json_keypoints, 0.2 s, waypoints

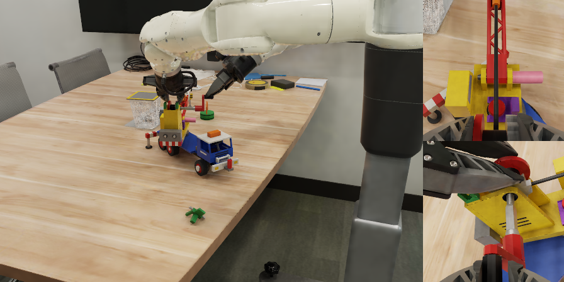R 467 -44 193, 57 54 -62, 25 -83 -50, 12. L 572 -15 175, 18 -60 -78, -96 -28 -1, 28. Camera 47 1043 529, 33 -86 -38, -93 -36 -1
{"right": {"points": [398.2, -109.0, 267.0, 462.6, -30.3, 201.1, 470.8, -57.1, 185.1]}, "left": {"points": [550.8, 57.1, 268.0, 549.4, -22.1, 174.7, 595.4, -8.8, 175.0]}}

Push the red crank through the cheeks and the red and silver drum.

{"right": {"points": [401.9, -107.9, 266.8, 467.7, -34.2, 198.0, 472.8, -50.8, 188.0]}, "left": {"points": [550.7, 57.0, 267.8, 555.1, -20.6, 174.6, 589.6, -10.6, 174.9]}}
